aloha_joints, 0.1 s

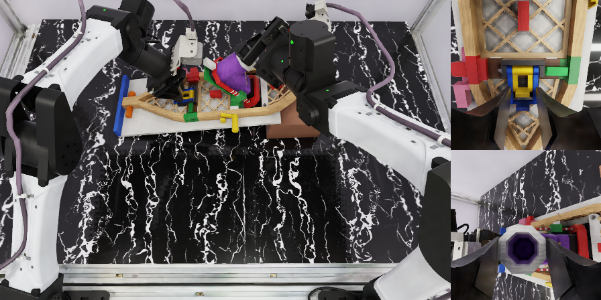R joints 23 101 68 13 1 50, 474 -72 199, 87 35 -34, 0 -70 -71, 53. L joints -16 139 124 -62 42 69, 473 86 75, 0 -69 -72, -100 0 0, 29. Camera -10 -11 724, 45 -1 -89, 0 -100 1
[-0.275, 2.428, 2.172, -1.074, 0.740, 1.201, 0.34, 0.404, 1.758, 1.188, 0.227, 0.012, 0.871, 0.62]

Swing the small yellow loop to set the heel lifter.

[-0.275, 2.428, 2.172, -1.073, 0.740, 1.201, 0.12, 0.404, 1.758, 1.188, 0.227, 0.013, 0.871, 0.47]
